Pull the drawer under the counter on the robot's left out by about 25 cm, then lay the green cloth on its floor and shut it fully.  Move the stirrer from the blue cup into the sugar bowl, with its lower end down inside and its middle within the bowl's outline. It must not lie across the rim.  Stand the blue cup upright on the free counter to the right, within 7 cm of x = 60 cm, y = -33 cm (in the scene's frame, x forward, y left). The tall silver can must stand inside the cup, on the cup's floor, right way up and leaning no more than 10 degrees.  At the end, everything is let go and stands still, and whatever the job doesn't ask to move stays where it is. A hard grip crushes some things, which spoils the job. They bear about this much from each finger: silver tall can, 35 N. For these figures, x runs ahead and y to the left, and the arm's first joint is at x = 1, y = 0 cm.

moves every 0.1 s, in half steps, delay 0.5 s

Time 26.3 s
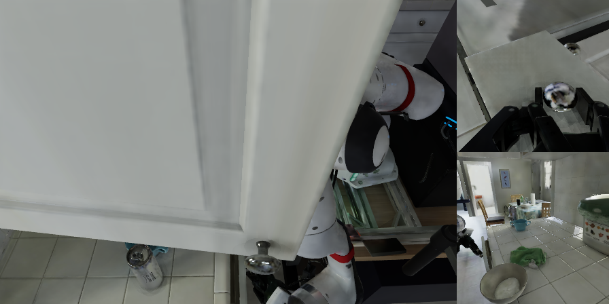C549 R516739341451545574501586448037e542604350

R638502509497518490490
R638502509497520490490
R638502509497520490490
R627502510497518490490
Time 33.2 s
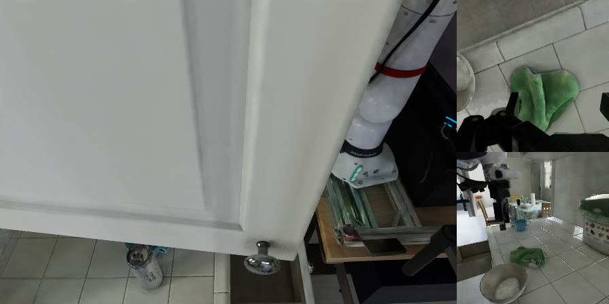C549 R478673412498600504463503407084e575538409

R488500510492506499500
R488498510492506499500
R489498511492506499500
R491498512492506499500
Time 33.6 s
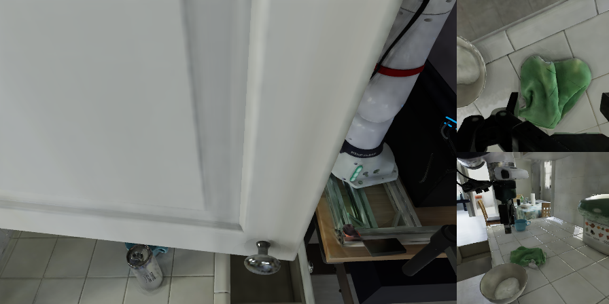C549 R475674420498600500461499408084e572539412

R491498512492506499500
R493498508494504498500
R495498502494504498500
R497498497494504498500
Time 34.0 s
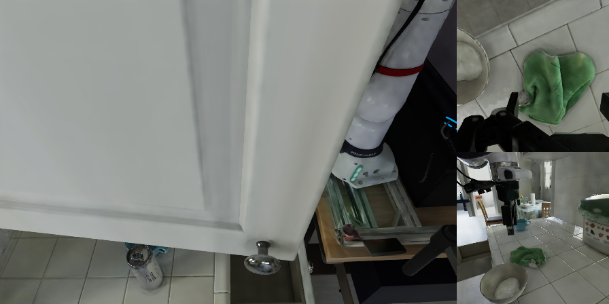C549 R474674423497600498460497409084e571539414

R500498496494504498500
R500498494494504498500
R500498496494504498500
R501498496
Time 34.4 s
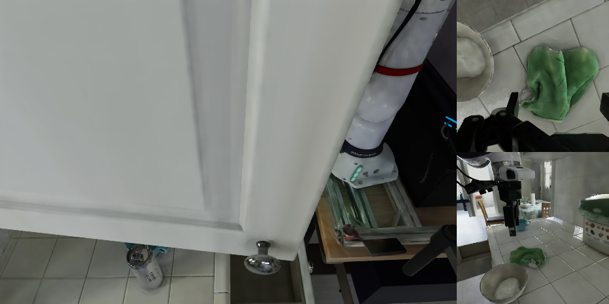C549 R473674425497600497459496409084e570540415

hold
hold
hold
hold
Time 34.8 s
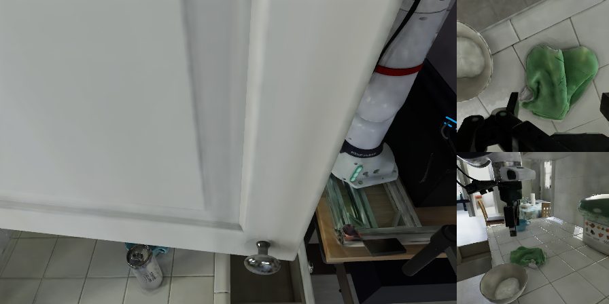C549 R472674425497600496458495409084e570540415

hold
R502528505500496500500
R502558511500492500500
R501584509502492501500
